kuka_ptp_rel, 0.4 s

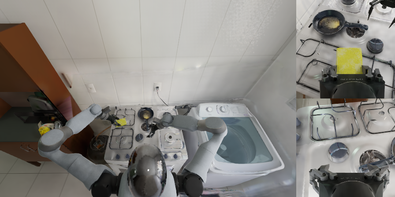R joints -135 -55 81 103 81 -23 -23, 459 5 76, 10 57 -82, 99 -16 0, 102. L joints 110 34 -55 -89 -70 18 53, 519 262 154, 19 -50 -85, -94 -34 -1, 65. Camera -117 -5 1136, 70 0 -72, 0 -100 0

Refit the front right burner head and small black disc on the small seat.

R: PTP_REL {A1 -1.40, A2 -3.23, A3 0.64, A4 2.40, A5 3.34, A6 -0.22, A7 6.09}
R: GRIP(101.8)
L: GRIP(60.9)
